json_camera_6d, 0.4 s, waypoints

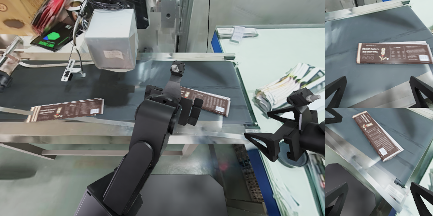R 257 45 376, -42 -13 90, 80 -52 30, 99. L 41 -24 424, 30 -25 92, 93 29 -23, 99. Base. Camera 445, 0 -50 -86
{"right": {"position": [0.257, 0.045, 0.376], "rotation": [-0.429, -0.843, -0.325, 0.798, -0.523, 0.301], "gripper": 0.099}, "left": {"position": [0.041, -0.024, 0.424], "rotation": [0.212, -0.922, -0.324, 0.929, 0.292, -0.225], "gripper": 0.099}, "base": [0.000, 0.000, 0.000]}

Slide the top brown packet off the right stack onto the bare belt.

{"right": {"position": [0.257, 0.045, 0.376], "rotation": [-0.428, -0.843, -0.325, 0.798, -0.522, 0.301], "gripper": 0.099}, "left": {"position": [0.041, -0.024, 0.424], "rotation": [0.210, -0.922, -0.324, 0.930, 0.291, -0.225], "gripper": 0.099}, "base": [0.019, 0.000, 0.000]}
